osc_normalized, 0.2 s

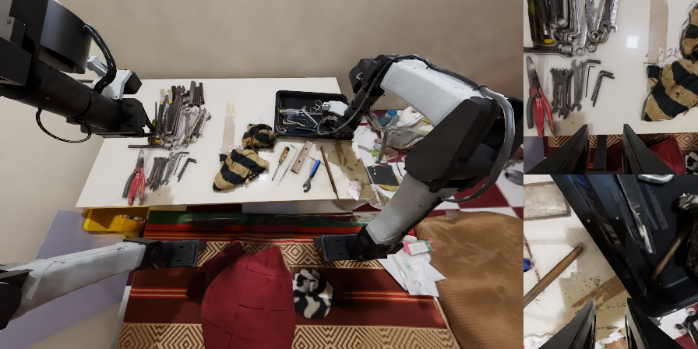R 413 -321 92, 2 -2 -100, 81 -58 3, 26. L 296 277 264, 33 0 -94, -1 -100 0, 30. Camera 55 4 562, 37 -3 -93, -3 -100 1

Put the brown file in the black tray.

[-0.336, 0.063, -0.017, 0.031, 0.057, -0.426, 0.48, 0.000, 0.000, 0.000, 0.000, 0.000, 0.000, 0.39]
